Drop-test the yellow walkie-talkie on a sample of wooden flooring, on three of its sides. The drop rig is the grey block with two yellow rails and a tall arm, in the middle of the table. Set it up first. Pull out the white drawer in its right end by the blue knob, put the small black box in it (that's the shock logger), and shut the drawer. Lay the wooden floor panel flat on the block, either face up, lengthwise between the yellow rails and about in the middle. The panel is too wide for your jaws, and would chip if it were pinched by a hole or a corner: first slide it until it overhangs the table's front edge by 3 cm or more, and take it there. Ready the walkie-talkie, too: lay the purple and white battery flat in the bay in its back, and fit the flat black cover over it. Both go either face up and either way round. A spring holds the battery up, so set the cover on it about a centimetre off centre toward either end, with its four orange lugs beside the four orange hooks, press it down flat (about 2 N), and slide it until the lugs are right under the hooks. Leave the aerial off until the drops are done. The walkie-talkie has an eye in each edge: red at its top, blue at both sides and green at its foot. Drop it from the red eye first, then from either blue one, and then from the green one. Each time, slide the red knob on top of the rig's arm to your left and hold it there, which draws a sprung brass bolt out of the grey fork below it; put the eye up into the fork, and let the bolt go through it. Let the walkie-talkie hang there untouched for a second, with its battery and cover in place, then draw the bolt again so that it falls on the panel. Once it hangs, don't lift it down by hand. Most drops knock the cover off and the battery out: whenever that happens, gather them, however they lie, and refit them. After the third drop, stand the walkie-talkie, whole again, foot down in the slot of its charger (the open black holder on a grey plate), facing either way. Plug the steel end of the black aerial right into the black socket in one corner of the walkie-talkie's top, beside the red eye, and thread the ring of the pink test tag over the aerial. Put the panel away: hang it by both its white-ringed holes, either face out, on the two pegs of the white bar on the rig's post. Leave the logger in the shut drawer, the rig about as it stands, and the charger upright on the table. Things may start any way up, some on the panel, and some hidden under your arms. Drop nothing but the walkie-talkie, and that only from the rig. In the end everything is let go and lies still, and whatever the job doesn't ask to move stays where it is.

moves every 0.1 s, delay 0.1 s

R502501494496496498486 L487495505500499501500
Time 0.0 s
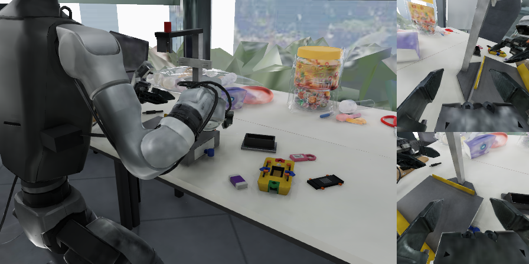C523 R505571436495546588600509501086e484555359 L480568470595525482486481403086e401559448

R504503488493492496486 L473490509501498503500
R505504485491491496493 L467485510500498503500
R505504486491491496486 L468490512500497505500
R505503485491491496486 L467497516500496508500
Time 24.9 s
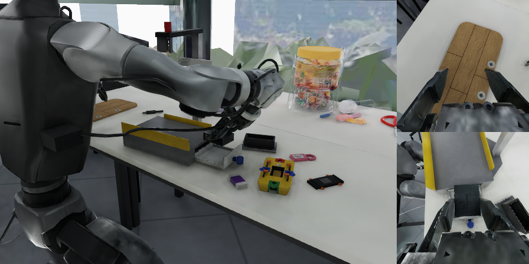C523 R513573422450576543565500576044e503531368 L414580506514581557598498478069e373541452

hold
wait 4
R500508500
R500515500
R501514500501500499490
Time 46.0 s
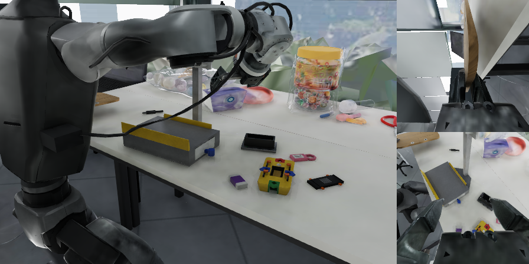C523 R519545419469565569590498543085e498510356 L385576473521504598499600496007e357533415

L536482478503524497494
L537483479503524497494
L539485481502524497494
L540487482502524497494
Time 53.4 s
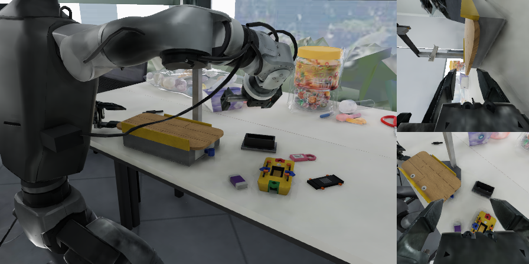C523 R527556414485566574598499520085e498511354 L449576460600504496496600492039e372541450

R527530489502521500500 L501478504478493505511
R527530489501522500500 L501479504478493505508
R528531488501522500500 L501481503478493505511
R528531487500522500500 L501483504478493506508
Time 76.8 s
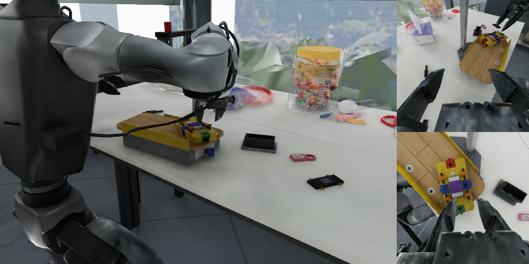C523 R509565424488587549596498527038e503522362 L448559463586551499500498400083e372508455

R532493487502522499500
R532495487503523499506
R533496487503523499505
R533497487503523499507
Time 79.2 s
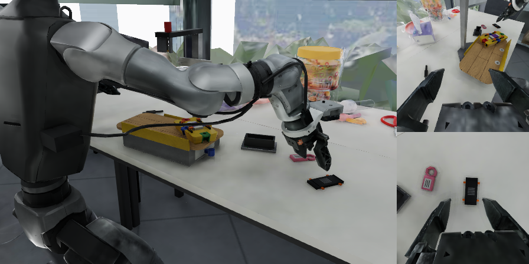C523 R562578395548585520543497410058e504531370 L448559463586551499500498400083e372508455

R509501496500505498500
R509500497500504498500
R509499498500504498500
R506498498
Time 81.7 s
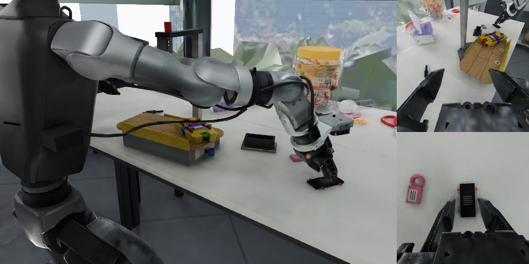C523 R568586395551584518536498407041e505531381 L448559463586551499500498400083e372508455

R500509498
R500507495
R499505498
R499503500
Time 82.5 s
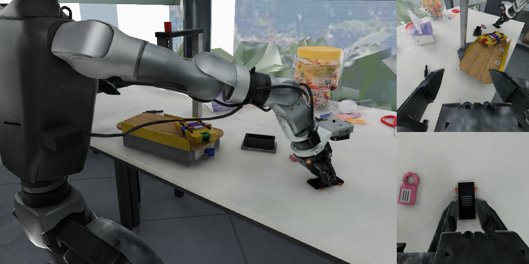C523 R568588394552584517536497407031e505530385 L448559463586551499500498400083e372508455

R500501499499500501470
R500501499499500501470
hold
hold
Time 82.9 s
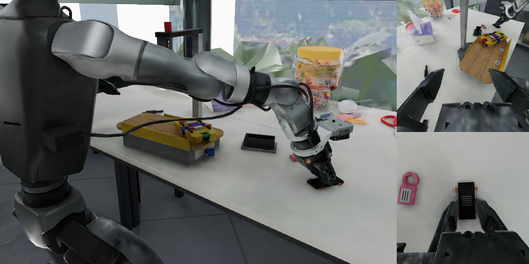C523 R568588394552584517536496407031e505530385 L448559463586551499500498400083e372508455

hold
hold
R499486502500499502490
R497485501500499500490
R495473502500498499490e499504460
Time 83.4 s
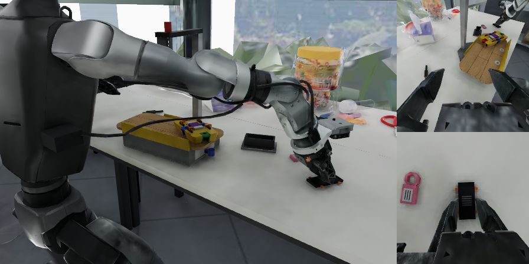C523 R567586394550585516536496407031e505529384 L448559463586551499500498400083e372508455

R485467513502490498490e496505451
R476457529505481498490
R470458533505476499490
R468461530504476499490
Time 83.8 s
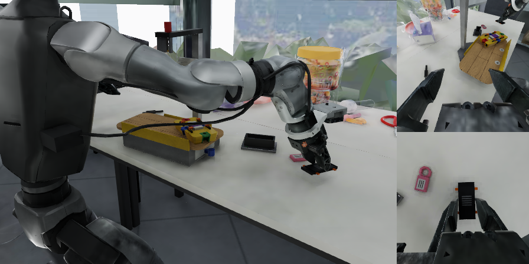C523 R561576396547585522550494414031e504529369 L448559463586551499500498400083e372508455

R467465527504476499490
R466469525503477499490
R466473524504477500490
R466476524504477500490
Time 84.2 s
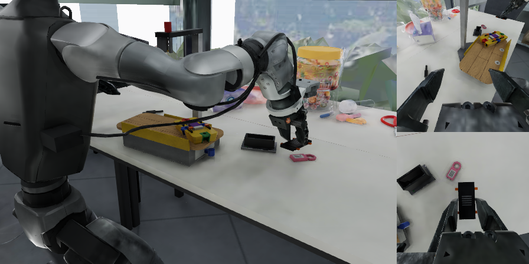C523 R551568402540585533570495428031e503526363 L448559463586551499500498400083e372508455

R468479521503477499490
R467481522503477499490
R468483521503477499490
R468484521503477499490
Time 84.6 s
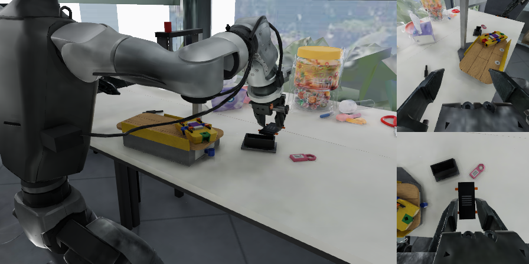C523 R539563409528585544587497451031e502522359 L448559463586551499500498400083e372508455

R468485521503478499490
R468488519502478499490
R469489520502478498490
R470490519502478498490
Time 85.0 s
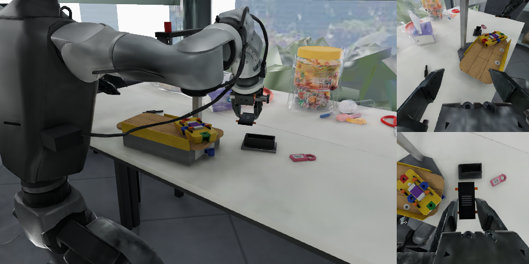C523 R528560416513585551597499476031e501519359 L448559463586551499500498400083e372508455

R469493519502478498490
R469495518502478499490
R469499518502477499490
R469502518502477499490
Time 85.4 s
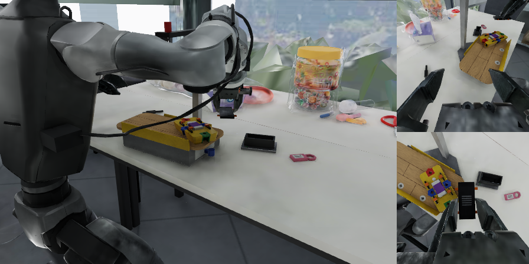C523 R516559422499585553600499503031e502519361 L448559463586551499500498400083e372508455

R471506517502479499490
R475507515502482499490
R480506512502486499490
R489502508502492498490
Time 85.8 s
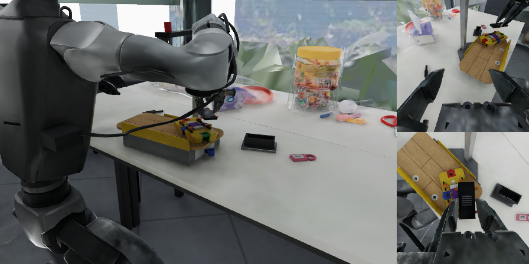C523 R506562428486584552596499528031e504521364 L448559463586551499500498400083e372508455

R492500507502493499490
R492500508502493499490
R491500509503493499490
R492500507503494499490
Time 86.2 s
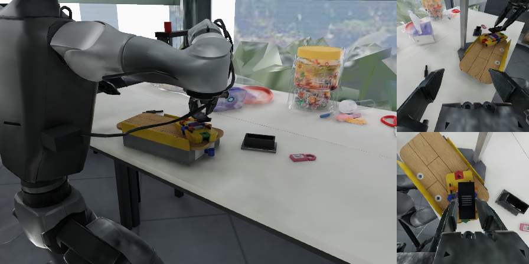C523 R502564430481585550593499537031e504523366 L448559463586551499500498400083e372508455

R494499507503495499490
R494499507502495499490
R494499507502495499490
R495499506502495500490
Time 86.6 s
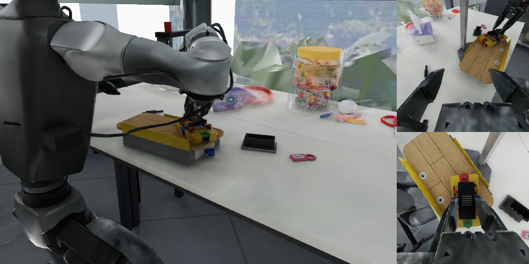C523 R499565431479585549591499542031e504524368 L448559463586551499500498400083e372508455

R497497505503497500490
R499495505503499500490
R501495504503500499490
R501495504
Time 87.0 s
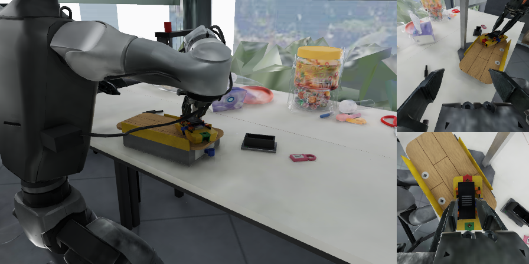C523 R498566432476585548589499546031e505524368 L448559463586551499500498400083e372508455

R501495504
R502495504
R502495503
R501497502
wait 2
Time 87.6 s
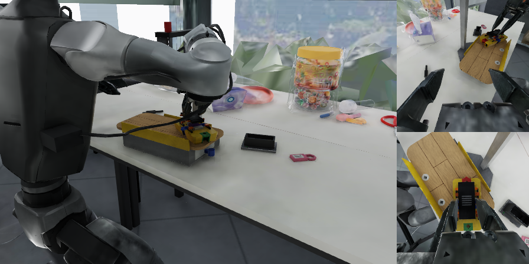C523 R498565433477584550589498546031e505525368 L448559463586551499500498400083e372508455

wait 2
R501503500501499500490
R502505500
R502504500
R502503500
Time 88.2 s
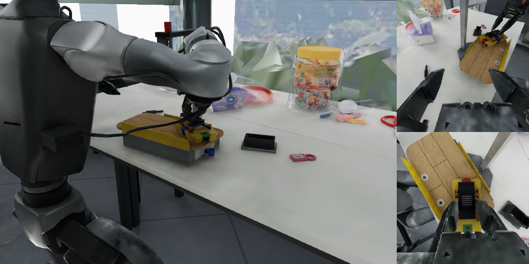C523 R498566433477583551588496547031e504525368 L448559463586551499500498400083e372508455

R501502499
hold
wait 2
R501502499
R501502498500501501490
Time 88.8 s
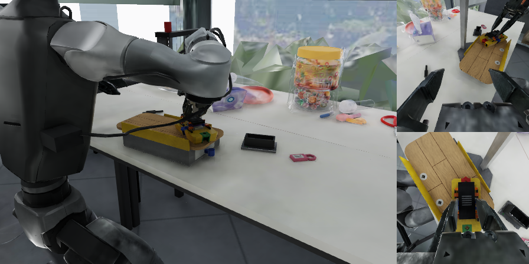C523 R498566433477583551588496547031e504525368 L448559463586551499500498400083e372508455

R501502499
hold
R501501501
R500503501
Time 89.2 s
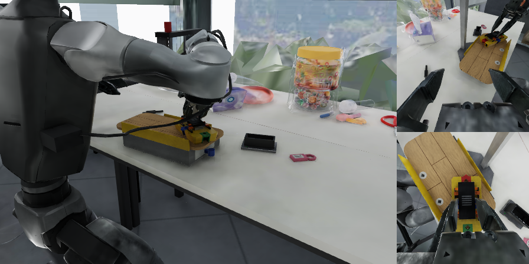C523 R498567432476583550589498546031e504525367 L448559463586551499500498400083e372508455

R500504500
R499506500
R499505500
R500505500
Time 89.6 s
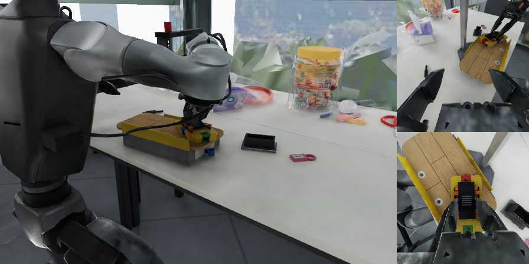C523 R498568432476583551589498546031e504526367 L448559463586551499500498400083e372508455

R500506499
R499506498
R499505498
R499504499
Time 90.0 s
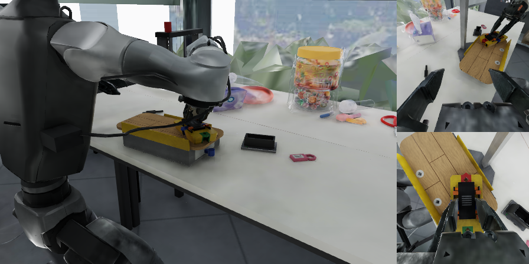C523 R498569432476582551589497546031e504526367 L448559463586551499500498400083e372508455

R500504498
R499504498
R499504498
R499504498
R500504498
R500504498
R500504498
R500504498
R500504498
R500504498
R499504498
R500504497498501501490
R501505495
R502505494
R502505492497501500490
